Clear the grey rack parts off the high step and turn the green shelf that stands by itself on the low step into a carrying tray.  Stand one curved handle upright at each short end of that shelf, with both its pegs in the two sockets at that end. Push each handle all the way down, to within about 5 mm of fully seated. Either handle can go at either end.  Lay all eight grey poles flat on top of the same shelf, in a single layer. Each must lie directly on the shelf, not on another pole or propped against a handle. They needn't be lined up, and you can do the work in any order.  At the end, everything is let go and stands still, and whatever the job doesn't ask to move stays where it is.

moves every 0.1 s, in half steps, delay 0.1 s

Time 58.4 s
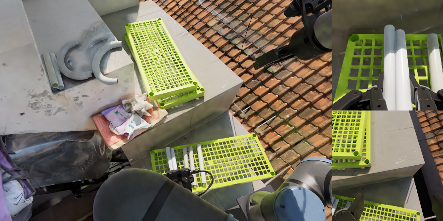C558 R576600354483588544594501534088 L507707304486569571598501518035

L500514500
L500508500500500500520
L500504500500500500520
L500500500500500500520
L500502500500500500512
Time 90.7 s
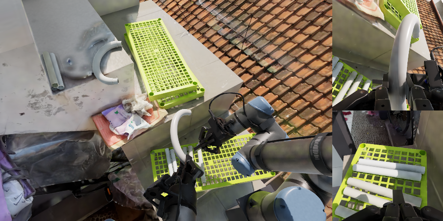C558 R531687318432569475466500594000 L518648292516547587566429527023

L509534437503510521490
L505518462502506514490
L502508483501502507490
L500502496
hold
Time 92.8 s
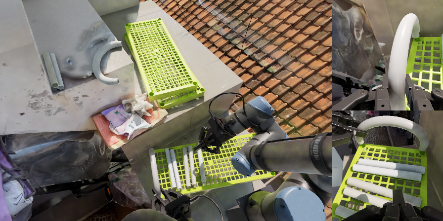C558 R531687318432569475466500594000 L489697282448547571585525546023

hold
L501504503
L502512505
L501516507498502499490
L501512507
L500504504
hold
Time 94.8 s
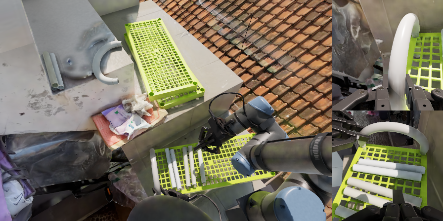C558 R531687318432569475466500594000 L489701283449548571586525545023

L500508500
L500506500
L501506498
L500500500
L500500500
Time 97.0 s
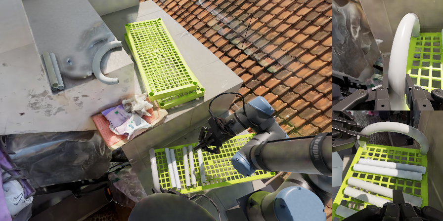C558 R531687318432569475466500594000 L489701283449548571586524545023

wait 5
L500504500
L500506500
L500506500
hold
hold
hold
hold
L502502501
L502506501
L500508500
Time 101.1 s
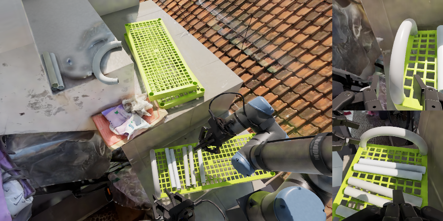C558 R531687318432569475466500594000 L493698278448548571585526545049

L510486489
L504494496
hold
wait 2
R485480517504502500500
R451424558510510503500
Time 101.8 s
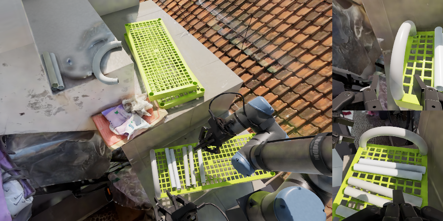C558 R530686319432569475466500594000 L494696276448548571585526545049

R409336602519520507500
R392250618522530513500
R428314573517520511500
R446296549513520515500
R462296530510520516500
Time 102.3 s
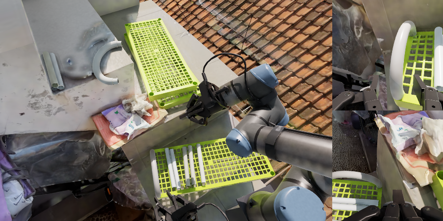C558 R513649337425566495481486597000 L494696276448548571585526545049

R467280526511520519500
R490398506505510507500
R498474499
hold
hold
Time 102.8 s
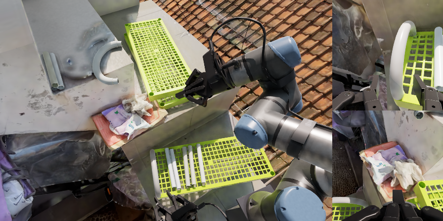C558 R509621341421561505492481598000 L494696276448548571585526545049

hold
R496496503
R488492510494504499500
R476488521488508496500
R461484534482514491500
R449480544478518487500
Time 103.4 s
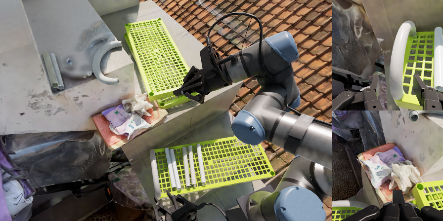C558 R506619344422562505496486599000 L494696276448548571585526545049

R436474551472524484500
R429472556469528482500
R419470560467534481500
R413470562466536479500
R408470559467540477500
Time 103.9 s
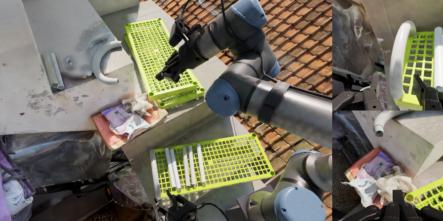C558 R489612357433574505519510598000 L494696276448548571585526545049

R407472556466542474500
R404474553468546475500
R404476548469548473500
R406480540473550473500
R411482534476552472500
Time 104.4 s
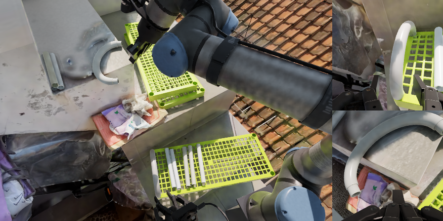C558 R468605368452587506555525580000 L494696276448548571585526545049

R417486528480552472500
R422490521482552473500
R428496515487550473500
R436498508490550475500
R443500503494546477500
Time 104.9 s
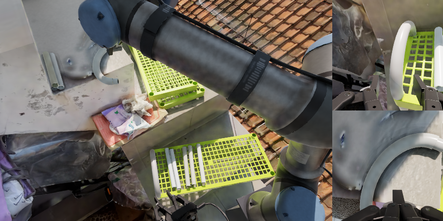C558 R450602373474596509586518547000 L494696276448548571585526545049

R452504498497544479500
R459506497501540480500
R467508495502536483500
R474508494503532486500
R479508492504526488500
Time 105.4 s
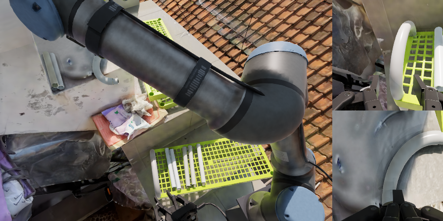C558 R441603372492599514598505518000 L494696276448548571585526545049

R485506495504522491500
R489506495504516493500
R493506496503510495500
R496506498
R498506499
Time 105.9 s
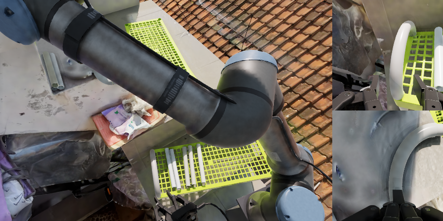C558 R439603371499598518600500506000 L494696276448548571585526545049

R500504500
hold
hold
hold
R500502500500500500540
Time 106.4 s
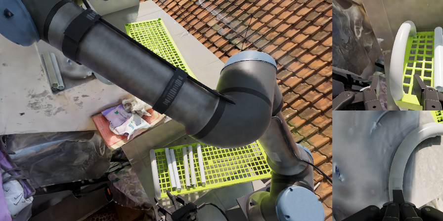C558 R439604371499598518600500506000 L494696276448548571585526545049

R500502500500500500540
R500500500500500500540
R500496500500500500530
R500496500500500500517
hold
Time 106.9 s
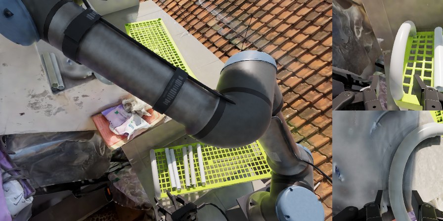C558 R439603371499598518600500506044 L494696276448548571585526545049

R499506502
R499504502
hold
hold
hold
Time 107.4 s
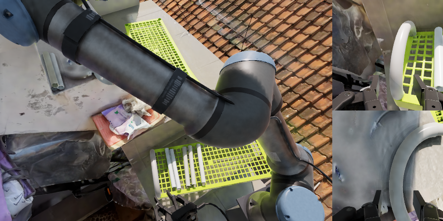C558 R439604371499598517600500506044 L494696276448548571585526545049

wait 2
R499512502
R499524502500496500500
R501530503
R502516501
R502508501
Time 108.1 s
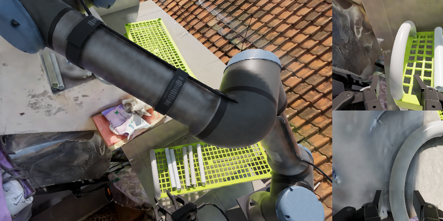C558 R439609371499598517600499508044 L494696276448548571585526545049

R499510502
R501514503
R501516503
R501514503
R501510503
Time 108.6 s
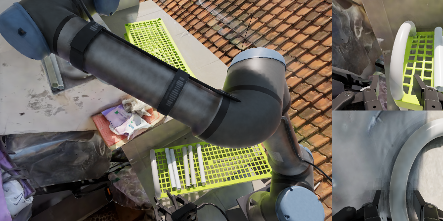C558 R439612372499598517600499508044 L494696276448548571585526545049

R502508501
R502506501
R500506500
R500502500499500502460
R501498498499500502460
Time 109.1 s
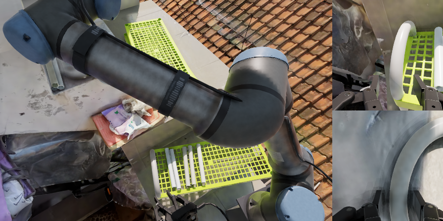C558 R439615373499598517600499508044 L494696276448548571585526545049

R503494499499500502460
R503496499500500500473
R503496499500500500476
R501498498500500500476
R500496500500500500476
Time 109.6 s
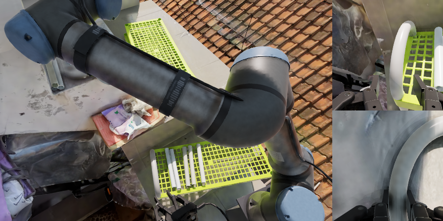C558 R439615372499599517600500508024 L494696276448548571585526545049

hold
hold
R498506499
R498504499
R502492496
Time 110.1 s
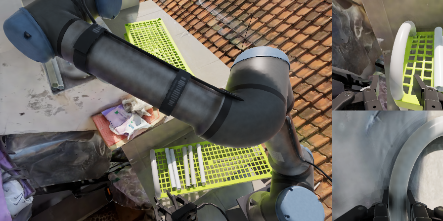C558 R439614372499599517600500508024 L494696276448548571585526545049

R504480493
R504474491
R505472489
R507470490
R507472490
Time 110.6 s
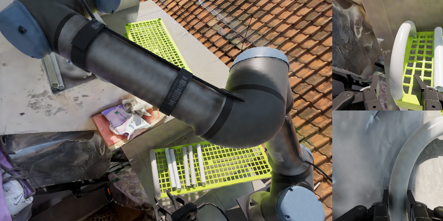C558 R440610371499599517600499508024 L494696276448548571585526545049

R503478495
R501490498
R500494500
hold
hold
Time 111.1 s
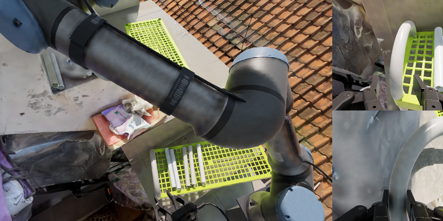C558 R440607370499599517600500508024 L494696276448548571585526545049

hold
hold
R509496500
R530492502499494497490
R565488504496486494490
R601484504494478490490
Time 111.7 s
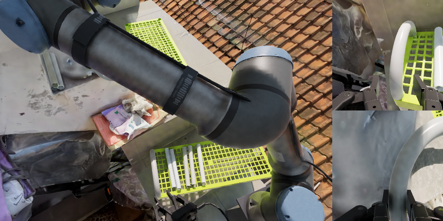C558 R445607370500599516599498512024 L494696276448548571585526545049

R633484497491474487490
R658484492488468483490
R681490483486464484490
R697496473483462485490
R708504459480460486490
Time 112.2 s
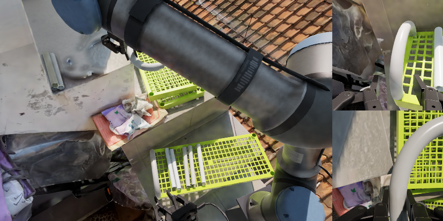C558 R481604368509599508592489537024 L494696276448548571585526545049

R712514447479458485490
R710524437478458487490
R703534429479462489490
R690538425477464493490
R671544422479468494490
